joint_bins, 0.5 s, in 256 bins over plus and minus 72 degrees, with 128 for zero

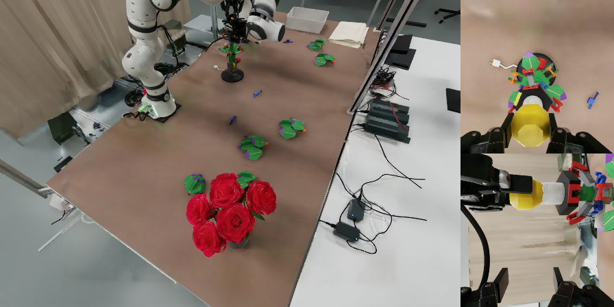R joints 12 19 22 -107 48 65 -46, 211 -129 366, -96 19 -18, 18 -3 -98, 59. L joints 5 44 -102 -103 45 94 165, 185 -15 368, 1 -4 -100, 100 6 0, 45. Camera 859 -1159 866, -32 51 -80, 86 50 -3

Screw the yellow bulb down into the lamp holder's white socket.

128 128 128 128 128 128 128 173 128 128 128 128 128 128 128 13
